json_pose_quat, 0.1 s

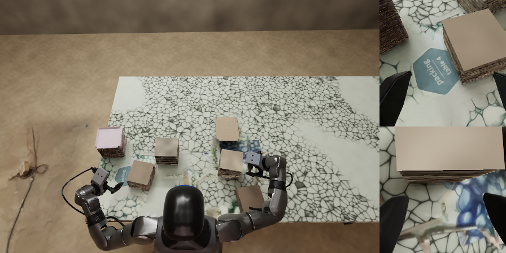R 298 -282 109, 27 50 -82, 96 -23 17, 74. L 228 325 124, 65 -45 -61, -55 -84 3, 82. Camera -119 -7 1107, 53 0 -85, 0 -100 0
{"right": {"position": [0.298, -0.282, 0.109], "rotation": [0.111, -0.734, -0.611, -0.276], "gripper": 0.074}, "left": {"position": [0.228, 0.325, 0.124], "rotation": [0.137, 0.861, -0.251, 0.420], "gripper": 0.082}}

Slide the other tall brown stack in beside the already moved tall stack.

{"right": {"position": [0.306, -0.275, 0.060], "rotation": [0.108, -0.731, -0.629, -0.241], "gripper": 0.073}, "left": {"position": [0.229, 0.296, 0.072], "rotation": [0.139, 0.837, -0.358, 0.390]}}
